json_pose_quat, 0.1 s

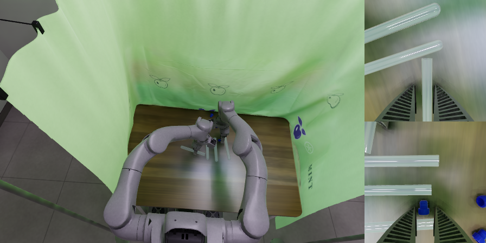R 606 -216 18, -6 -9 -99, 100 3 -7, 34. L 515 -49 16, 3 8 -100, -96 29 -1, 34. Camera -87 2 1334, 53 3 -85, 6 -100 0
{"right": {"position": [0.606, -0.216, 0.018], "rotation": [0.008, 0.695, 0.717, -0.054], "gripper": 0.034}, "left": {"position": [0.515, -0.049, 0.016], "rotation": [0.036, -0.596, 0.802, 0.021], "gripper": 0.034}}

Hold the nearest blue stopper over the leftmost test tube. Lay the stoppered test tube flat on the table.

{"right": {"position": [0.603, -0.215, 0.018], "rotation": [0.009, 0.691, 0.721, -0.054], "gripper": 0.030}, "left": {"position": [0.511, -0.049, 0.016], "rotation": [0.031, -0.600, 0.799, 0.021], "gripper": 0.030}}
